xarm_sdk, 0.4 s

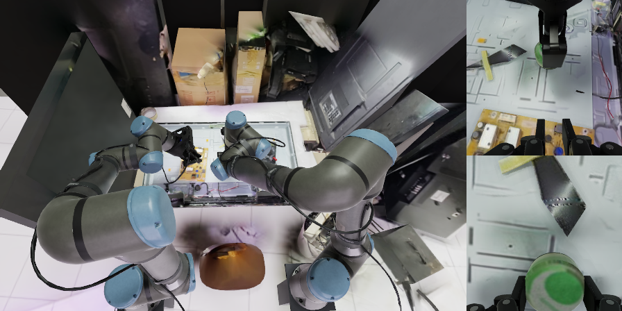R 508 -34 84, 1 0 -100, 13 -99 0, 54. L 490 115 160, 7 -57 -82, -99 -13 0, 19. Camera -88 6 1106, 53 -4 -85, -3 -100 2
right.set_servo_cartesian([507.8, -34.3, 83.8, -179.8, -0.7, 7.5])
right.set_gripper_position(525)
left.set_servo_cartesian([490.1, 115.2, 160.3, 180.0, -35.1, -82.7])
left.set_gripper_position(188)

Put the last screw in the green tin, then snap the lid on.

right.set_servo_cartesian([507.7, -35.4, 92.0, -179.9, -0.7, 7.5])
right.set_gripper_position(136)
left.set_servo_cartesian([490.1, 115.2, 160.3, 180.0, -35.1, -82.8])
